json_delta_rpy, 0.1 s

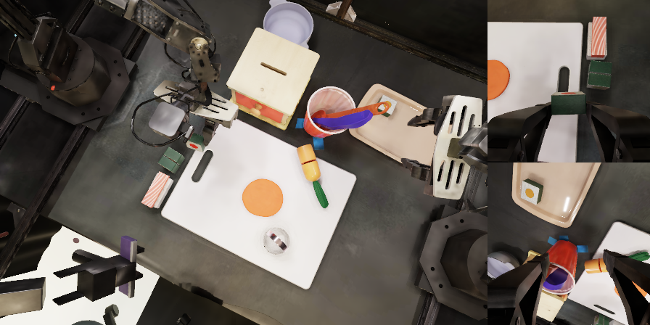R 122 -217 170, 27 20 -94, -90 -29 -32, 57. L -21 150 92, -50 -9 -86, -6 100 -7, 35. Camera -137 -9 707, 18 8 -98, 43 -90 0

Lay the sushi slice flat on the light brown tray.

{"right": {"position": {"x": -5.7, "y": 4.0, "z": 3.4}, "rotation": {"roll": 0.3, "pitch": -1.2, "yaw": 1.0}, "grip": 1.00}, "left": {"position": {"x": 0.9, "y": -6.7, "z": 3.1}, "rotation": {"roll": -0.5, "pitch": 1.8, "yaw": 2.1}, "grip": 0.00}}
